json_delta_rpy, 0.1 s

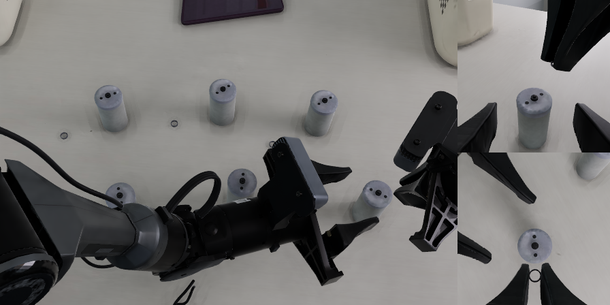R 260 -231 111, 25 36 -90, 83 -56 1, 12. L 259 -170 83, 33 -90 -27, -94 -34 1, 63. Camera -2 -6 701, 46 -3 -89, -1 -100 3

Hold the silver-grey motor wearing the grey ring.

{"right": {"position": {"x": 3.8, "y": 5.0, "z": -3.3}, "rotation": {"roll": -0.1, "pitch": -0.2, "yaw": 0.0}, "grip": 0.11}, "left": {"position": {"x": 4.0, "y": -9.6, "z": -10.6}, "grip": 0.62}}
